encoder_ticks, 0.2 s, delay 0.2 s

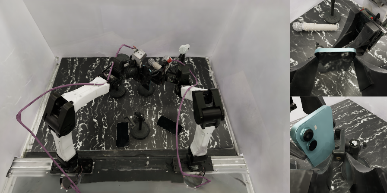R joints 7 109 60 46 -59 10, 441 -98 190, 40 92 -5, 90 -40 -20, 25. L joints -37 107 88 0 14 -2, 426 -68 242, 58 -75 -32, -77 -63 11, 71. Camera -177 -42 939, 54 -3 -84, -2 -100 2
2129,3283,2728,2566,1379,2156,25,1629,3271,3046,2048,2212,2031,71

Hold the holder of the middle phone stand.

2129,3283,2728,2566,1379,2156,0,1642,3294,3075,2044,2226,2047,30
